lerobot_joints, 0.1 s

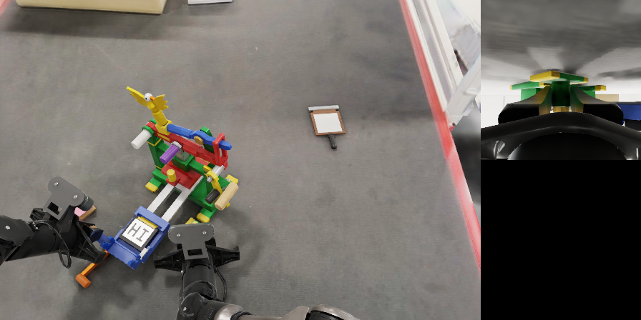R joints 64 129 -72 85 -44 -46, 352 70 27, 82 14 -55, -17 99 0, 22. L joints 7 91 -44 -41 31 72, 335 269 76, 45 -28 -85, 53 85 1, 16. Camera 22 -23 795, 56 0 -83, 1 -100 0
{"right_j1.pos": 64.5, "right_j2.pos": 129.1, "right_j3.pos": -71.5, "right_j4.pos": 84.6, "right_j5.pos": -44.3, "right_j6.pos": -45.6, "right_grip.pos": 25, "left_j1.pos": 7.3, "left_j2.pos": 90.6, "left_j3.pos": -43.5, "left_j4.pos": -41.2, "left_j5.pos": 30.8, "left_j6.pos": 71.9, "left_grip.pos": 18}

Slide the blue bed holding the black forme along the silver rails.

{"right_j1.pos": 67.9, "right_j2.pos": 125.3, "right_j3.pos": -66.9, "right_j4.pos": 85.4, "right_j5.pos": -47.7, "right_j6.pos": -42.9, "right_grip.pos": 0, "left_j1.pos": 7.3, "left_j2.pos": 90.6, "left_j3.pos": -43.5, "left_j4.pos": -41.2, "left_j5.pos": 30.8, "left_j6.pos": 71.9, "left_grip.pos": 0}
